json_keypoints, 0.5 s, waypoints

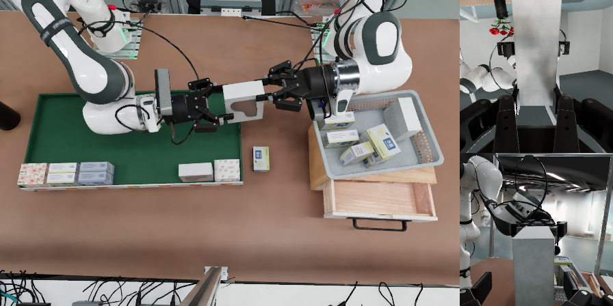R 530 42 444, -18 98 1, 98 18 8, 88. L 524 109 490, 15 -99 -5, 98 15 10, 40. Camera 880 48 1071, -32 -1 -95, -2 100 0
{"right": {"points": [551.7, -76.3, 442.9, 477.6, 32.2, 439.6, 583.0, 51.3, 448.6]}, "left": {"points": [506.0, 227.3, 495.5, 553.9, 113.2, 493.1, 494.4, 104.4, 486.9]}}

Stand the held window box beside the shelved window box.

{"right": {"points": [562.6, -75.3, 443.0, 491.0, 35.1, 443.0, 597.3, 51.2, 453.5]}, "left": {"points": [509.4, 227.2, 500.5, 537.5, 110.2, 496.3, 517.6, 107.3, 494.3]}}
